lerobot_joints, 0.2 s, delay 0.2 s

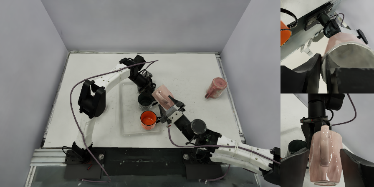R joints 64 33 18 21 26 -35, 197 -101 263, 77 62 11, 48 -70 53, 53. L joints -34 125 109 -63 55 -50, 270 -64 186, -37 -74 -57, 32 -67 67, 7. Camera -175 8 962, 51 1 -86, 0 -100 -1
{"right_j1.pos": 64.4, "right_j2.pos": 32.5, "right_j3.pos": 17.7, "right_j4.pos": 21.3, "right_j5.pos": 25.6, "right_j6.pos": -34.7, "right_grip.pos": 63, "left_j1.pos": -34.2, "left_j2.pos": 124.9, "left_j3.pos": 109.2, "left_j4.pos": -63.0, "left_j5.pos": 55.4, "left_j6.pos": -49.8, "left_grip.pos": 8}

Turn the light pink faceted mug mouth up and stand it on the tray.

{"right_j1.pos": 63.2, "right_j2.pos": 29.8, "right_j3.pos": 24.4, "right_j4.pos": 6.7, "right_j5.pos": 38.5, "right_j6.pos": -24.6, "right_grip.pos": 50, "left_j1.pos": -30.1, "left_j2.pos": 128.0, "left_j3.pos": 117.7, "left_j4.pos": -74.8, "left_j5.pos": 52.0, "left_j6.pos": -28.1, "left_grip.pos": 0}
